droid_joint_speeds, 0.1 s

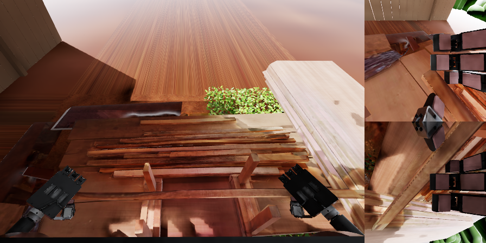R joints 77 -52 -109 -100 -145 8 135, 413 -497 216, 30 49 -82, 91 -41 8, 12, tips -28 91 161, -25 133 161, -38 116 104, -34 134 79. L joints 104 55 109 100 142 -7 48, 408 485 207, 23 -50 -83, -93 -38 -3, 12, tips -27 -97 158, -25 -137 153, -39 -123 102, -37 -142 78. Torso joints 80. Base. Camera 110 -1 989, 69 -1 -73, 0 -100 0

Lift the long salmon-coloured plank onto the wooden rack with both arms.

[0.08, -0.01, -0.15, 0.20, 0.02, 0.17, -0.03, 0.92, 0.000, 0.000, 0.000, 0.000, 0.000, 0.000, 0.000, 0.000, 0.000, 0.000, 0.000, 0.000, -0.09, 0.00, 0.16, -0.21, -0.02, -0.17, 0.02, 0.92, 0.000, 0.000, 0.000, 0.000, 0.000, 0.000, 0.000, 0.000, 0.000, 0.000, 0.000, 0.000, 0.000, 0.000, 0.000, 0.00]
